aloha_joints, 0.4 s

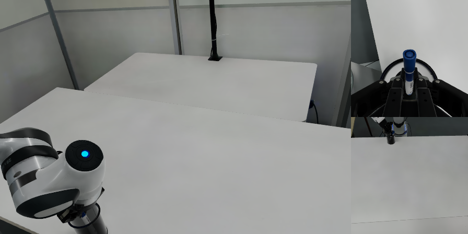R joints 1 -45 -32 -165 10 119 -106, 291 -41 96, 10 50 -86, 98 -19 0, 15. Camera -1 -617 735, 68 48 -55, 50 -86 -13
[0.010, -0.789, -0.561, -2.876, 0.166, 2.078, -1.850, 0.17]

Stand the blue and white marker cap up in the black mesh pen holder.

[0.015, -0.788, -0.565, -2.871, 0.164, 2.077, -1.850, 0.33]
